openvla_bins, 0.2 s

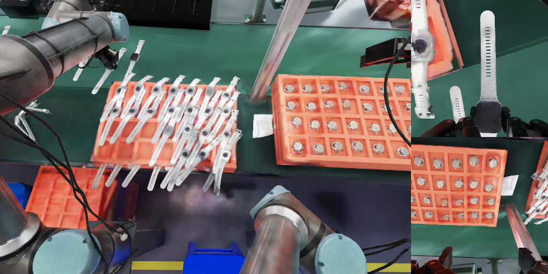R 358 -149 421, 1 -12 99, -100 -1 1, 87. L -397 -301 881, 0 39 92, -93 -33 15, 35. Camera 755, 0 -39 -92

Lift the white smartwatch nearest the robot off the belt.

128 128 128 128 128 128 255 128 128 128 128 128 128 1
